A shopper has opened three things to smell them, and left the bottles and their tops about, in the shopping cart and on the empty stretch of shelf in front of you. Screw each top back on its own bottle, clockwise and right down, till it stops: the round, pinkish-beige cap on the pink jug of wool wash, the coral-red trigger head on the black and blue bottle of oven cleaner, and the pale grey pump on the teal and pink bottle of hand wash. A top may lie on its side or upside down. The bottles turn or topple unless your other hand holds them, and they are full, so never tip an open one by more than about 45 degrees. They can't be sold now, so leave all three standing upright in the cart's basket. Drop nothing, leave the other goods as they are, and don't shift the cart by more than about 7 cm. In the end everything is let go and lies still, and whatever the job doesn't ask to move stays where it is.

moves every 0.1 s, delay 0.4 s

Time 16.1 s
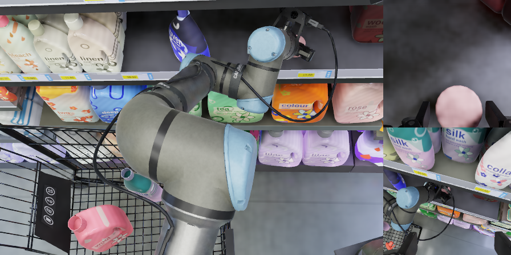C567 R564644362488587548597499525087 L545774424535579550582500442066

hold
L500500500500501500460
L500500500500500500460
L500500500500500500460
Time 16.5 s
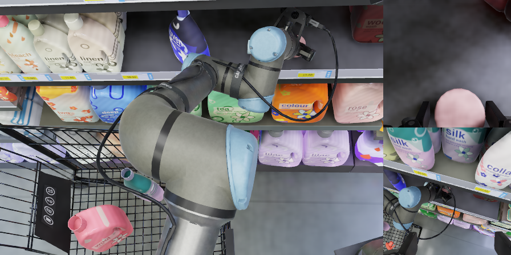C567 R564644362488587548597499525087 L546775425535579550582500442066

L499500500500500500460
L500500500500501500460
L500500500500500500460
L499500500500500500460
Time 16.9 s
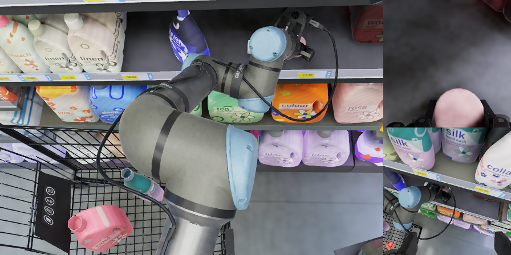C567 R564644362488587548597499525087 L546775425535579550582500442050

L500500500
hold
hold
hold
